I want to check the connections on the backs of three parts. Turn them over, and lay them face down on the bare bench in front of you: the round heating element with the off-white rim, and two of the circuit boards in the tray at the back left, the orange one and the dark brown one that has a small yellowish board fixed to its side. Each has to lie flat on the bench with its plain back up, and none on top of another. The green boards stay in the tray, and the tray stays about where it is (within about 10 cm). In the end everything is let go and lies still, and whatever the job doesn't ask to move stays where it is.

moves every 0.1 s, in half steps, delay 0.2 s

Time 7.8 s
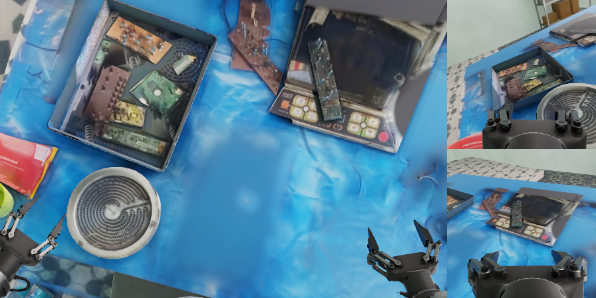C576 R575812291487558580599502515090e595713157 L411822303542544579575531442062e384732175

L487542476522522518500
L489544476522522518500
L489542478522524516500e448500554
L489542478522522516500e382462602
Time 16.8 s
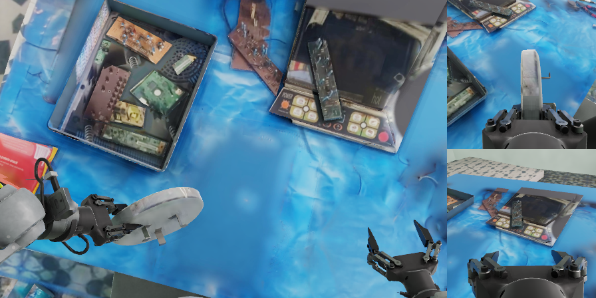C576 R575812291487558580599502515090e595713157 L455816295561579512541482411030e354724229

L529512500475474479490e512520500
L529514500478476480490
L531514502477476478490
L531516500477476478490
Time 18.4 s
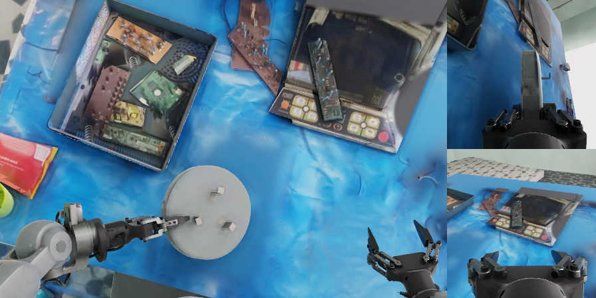C576 R575812291487558580599502515090e595713157 L477834298585544527549414487030e374750219

L510530498477476478490
L510524500482482483490
L508520498487488486490
L502514500494494493490
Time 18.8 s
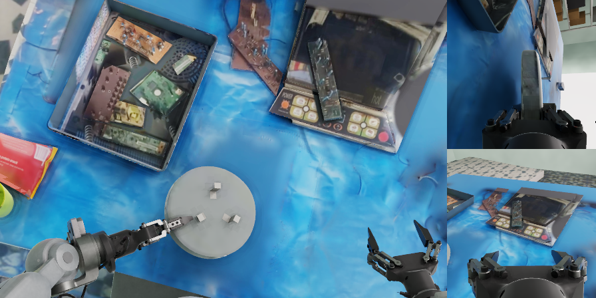C576 R575812291487558580599502515090e595713157 L478841298586537536536407510030e379754217

L503508504e499502516
L505502503e494500520
L506502501
L499514496497498505514
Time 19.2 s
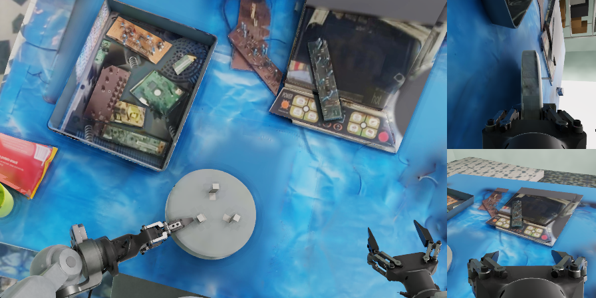C576 R575812291487558580599502515090e595713157 L478845297585536538533407515030e382756217

L491524494494496511513
L483530487493496516523
L485518489494498511515e484488499
L490512492496498509509e485490505
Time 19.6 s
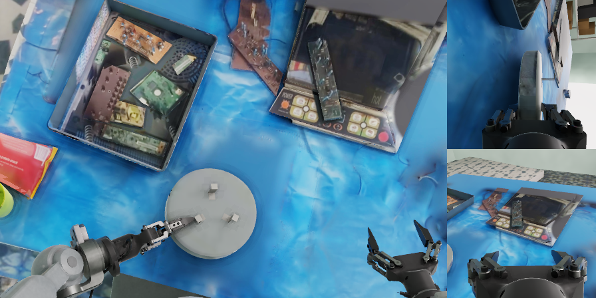C576 R575812291487558580599502515090e595713157 L478848298583540539536408517039e381756217

L496508493
L500502492498500502509
L496506491497500505509
L494506489495498505506
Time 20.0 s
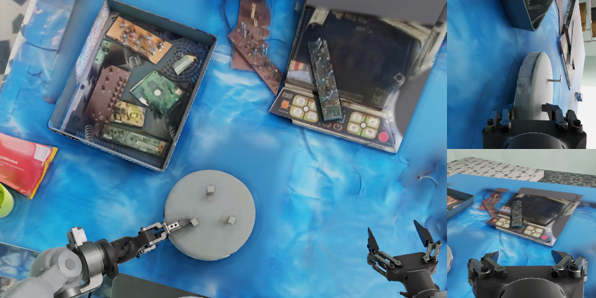C576 R575812291487558580599502515090e595713157 L474852296579548539543412521056e379754217

L493506493497498505500
L493506493497498507500
L495504495
L501496496
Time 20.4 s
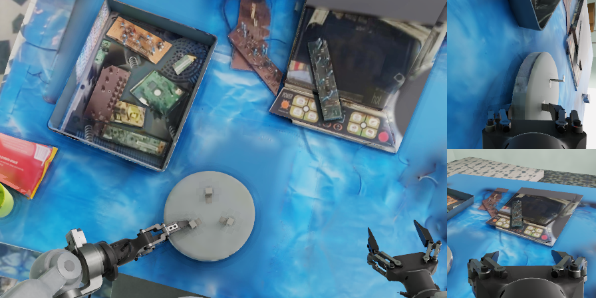C576 R575812291487558580599502515090e595713157 L473854295576553538547415524063e378753216

L502496498
hold
hold
hold
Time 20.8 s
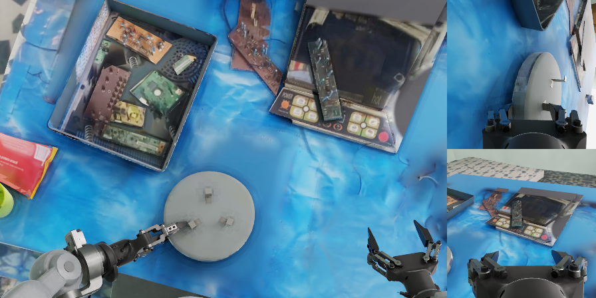C576 R575812291487558580599502515090e595713157 L472854295575554538548416525063e378753215

L486502491498498502500
L468504484497494505500
L457504478497494505500
L457500478
L457492480
L459482480497500505500
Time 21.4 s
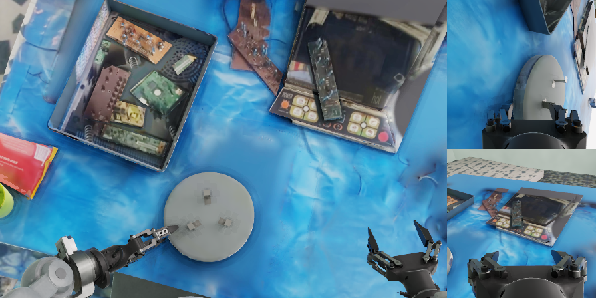C576 R575812291487558580599502515090e595713157 L466853292573556540548417527063e375749213

L472458485496500509500
L486438491494500511500
L498440500492494510473
L500456508490488510473
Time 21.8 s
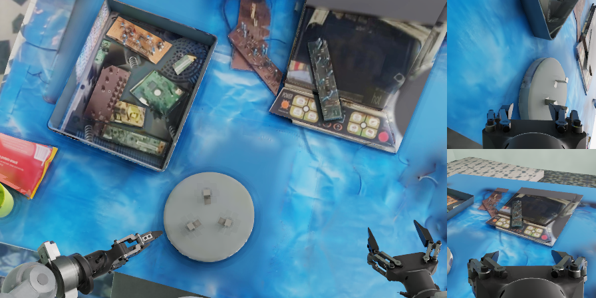C576 R575812291487558580599502515090e595713157 L459848289570560539552420530063e369742211

L496462529486482513481
L489456553483478516495e508504488
L492460569484478513500e518524498
L495470573486478513500
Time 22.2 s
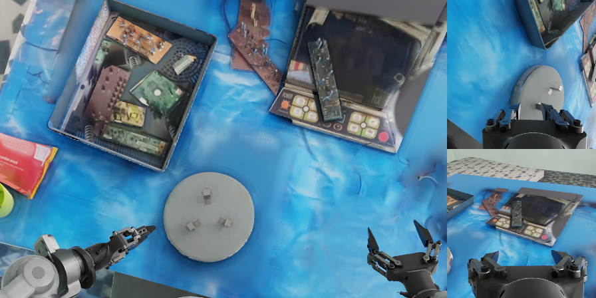C576 R575812291487558580599502515090e595713157 L457840293559570539556429544037e365738209

L495484554492486510500
L498490558492486510500
L491504563484480513500
L499498555491486508500
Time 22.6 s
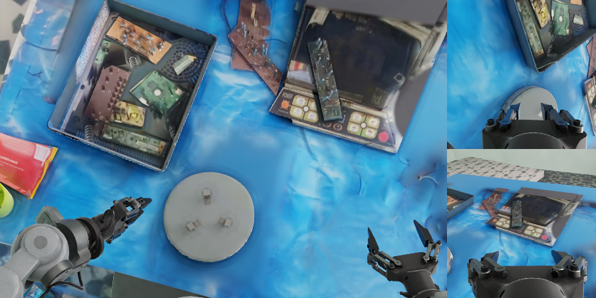C576 R575812291487558580599502515090e595713157 L455835305547579539555439557037e369743211

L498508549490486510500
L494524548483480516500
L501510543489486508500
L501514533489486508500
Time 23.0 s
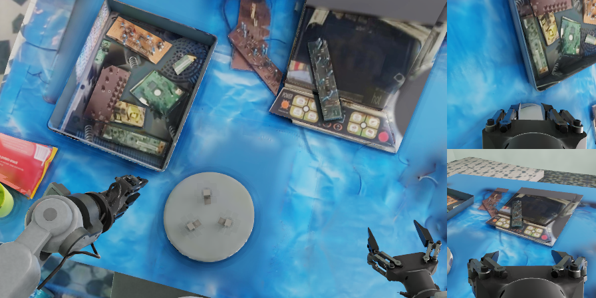C576 R575812291487558580599502515090e595713157 L454836316535586537551450569037e376751217

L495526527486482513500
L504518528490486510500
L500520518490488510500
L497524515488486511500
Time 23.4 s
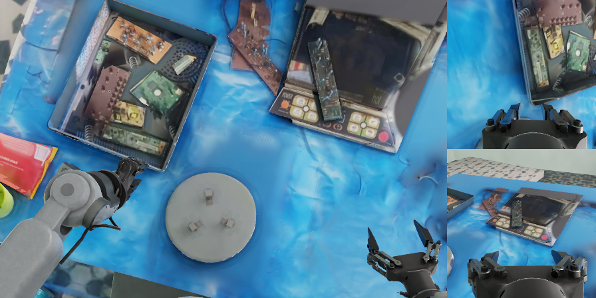C576 R575812291487558580599502515090e595713157 L454839323525591533546459579037e384759225

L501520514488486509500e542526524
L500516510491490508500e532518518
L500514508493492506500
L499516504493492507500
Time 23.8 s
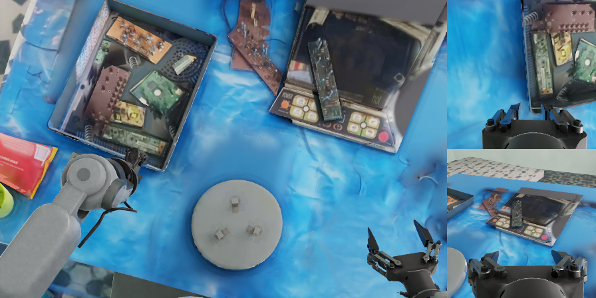C576 R575812291487558580599502515090e595713157 L454842326516595528540468586037e391763230

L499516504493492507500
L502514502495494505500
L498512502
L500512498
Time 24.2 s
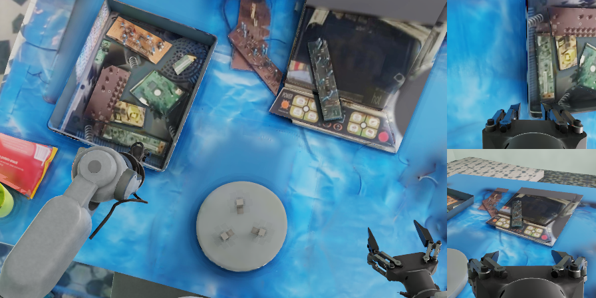C576 R575812291487558580599502515090e595713157 L454844327511596525536473589037e395766233

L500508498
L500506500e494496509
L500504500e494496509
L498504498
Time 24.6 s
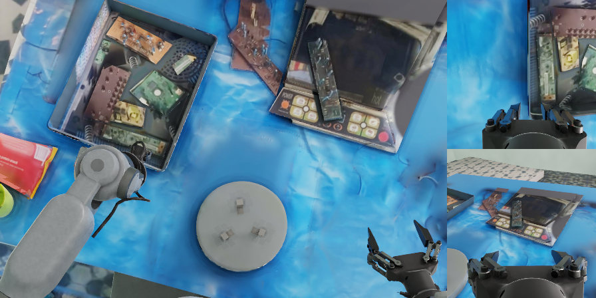C576 R575812291487558580599502515090e595713157 L454845328510596524536474590037e396766234

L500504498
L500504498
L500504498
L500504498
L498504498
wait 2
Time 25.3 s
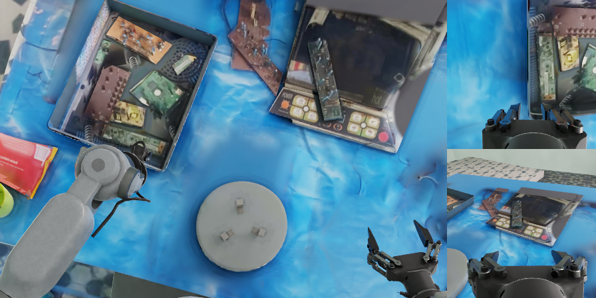C576 R575812291487558580599502515090e595713157 L454846328510597524536474590037e395766234

hold
L500514502
L501528506
L503538505
L503540505
L503532504498500500463
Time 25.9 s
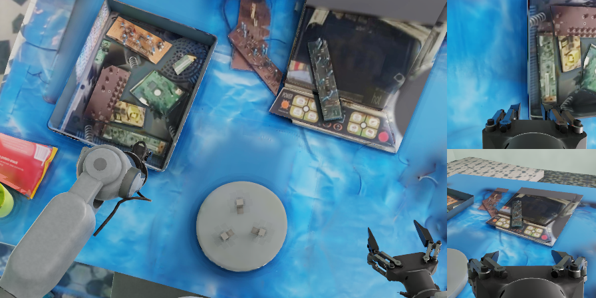C576 R575812291487558580599502515090e595713157 L454849328510596524536474590037e396766235

L502524502498500500463
L501512504500500500475
L500506500500500500495
L496504491498504500500
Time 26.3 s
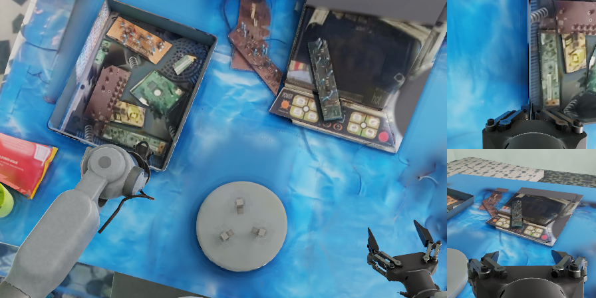C576 R575812291487558580599502515090e595713157 L454854330510597524536474590005e398767236

L492502483
L483502469498510500500
L477504456500514500497
L474504452500516500496
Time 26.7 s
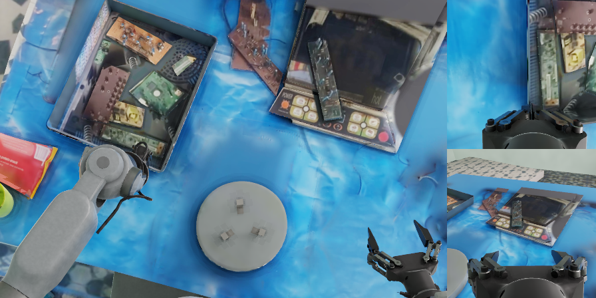C576 R575812291487558580599502515090e595713157 L453854329510597524538474589004e396766236

L478502453498514500497
L484502464496508501497
L488502472498506500497
L488504474498508498496
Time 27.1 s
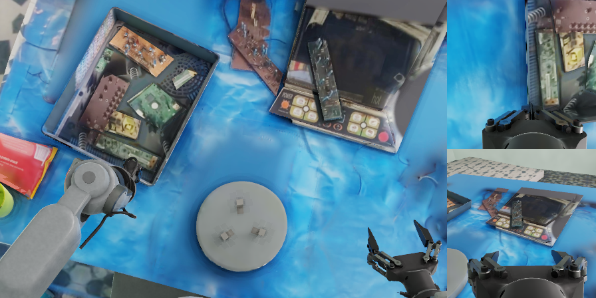C576 R575812291487558580599502515090e595713157 L449854322512596524546474585004e389763231

L489504476498508498497
L491502477
L491502477498504500497
L494502483
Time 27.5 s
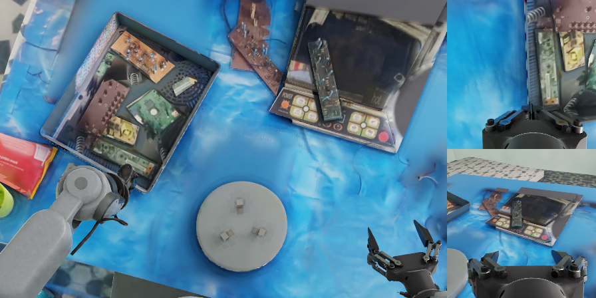C576 R575812291487558580599502515090e595713157 L446854318514596523550474583004e386761229

L495504485498504500496
L494504483498506500496
L494502483
L497502486e501500487
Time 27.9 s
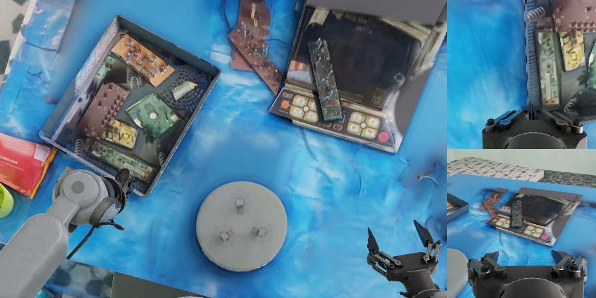C576 R575812291487558580599502515090e595713157 L445854316514596522552474581004e385760228

L500502490e504502489
L500502492
L500502492
L500504492
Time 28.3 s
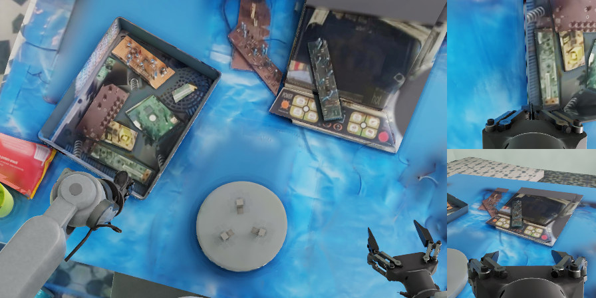C576 R575812291487558580599502515090e595713157 L445854315514597522553474581004e384759227

L500504492
L501502494
L501502494
L501502494
L501502494
L501502494
L499502494
L499502496
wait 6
L500502498500500500540
L500502498500500500540
L500500502502500500540
L502496508502500500540
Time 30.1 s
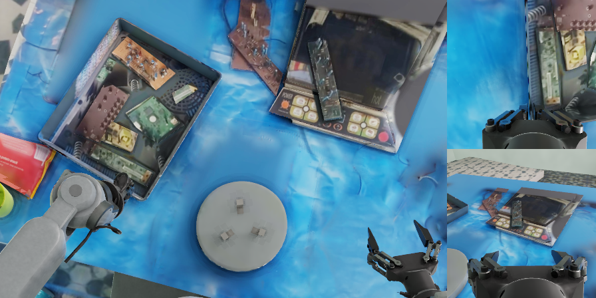C576 R575812291487558580599502515090e595713157 L445855314514597521553475581021e384759226

L502496508502500500540
L500496508502498500529
L500496510502498500513
L500496510
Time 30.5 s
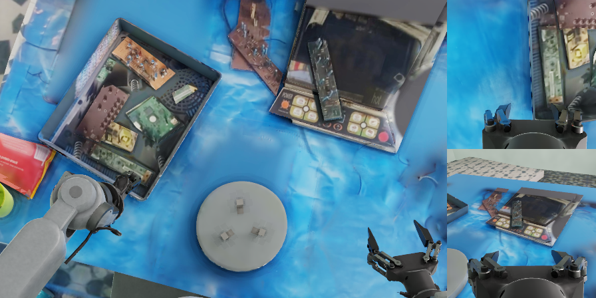C576 R575812291487558580599502515090e595713157 L445855313514597520554475581075e384759226

L500494510
L502494510
L502494512
L501474514505502505500
L499456516506502509500
L509434555507504515500
